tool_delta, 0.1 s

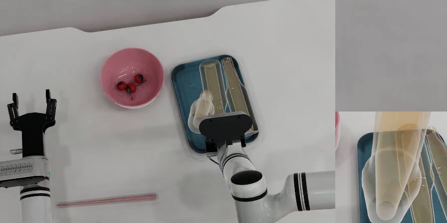R 127 1005 272, -1 85 53, 99 -7 13, 35. L -293 907 329, -15 7 99, 99 6 14, 62. Camera 1033, 0 95 31, 100 0 0

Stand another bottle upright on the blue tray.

R499498500500500499499
